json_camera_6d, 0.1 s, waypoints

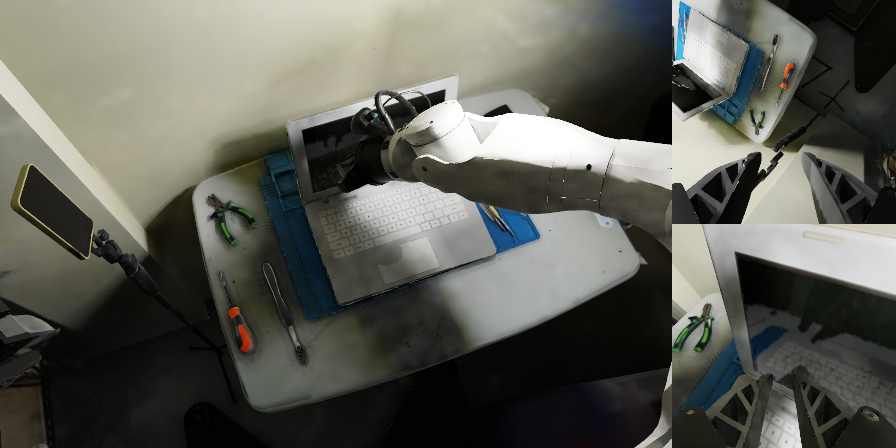R 16 -95 854, -53 -2 85, 67 -62 40, 18. L -303 120 505, 22 1 97, -61 78 13, 34. Camera 860, 0 -42 -91
{"right": {"position": [0.016, -0.095, 0.854], "rotation": [-0.524, -0.782, -0.337, 0.671, -0.623, 0.403], "gripper": 0.018}, "left": {"position": [-0.303, 0.120, 0.505], "rotation": [0.764, 0.620, -0.178, -0.606, 0.784, 0.134], "gripper": 0.034}}

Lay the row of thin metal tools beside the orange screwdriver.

{"right": {"position": [0.146, -0.107, 0.899], "rotation": [-0.606, -0.758, -0.243, 0.677, -0.651, 0.343], "gripper": 0.018}, "left": {"position": [-0.303, 0.120, 0.505], "rotation": [0.764, 0.620, -0.178, -0.605, 0.784, 0.135], "gripper": 0.035}}
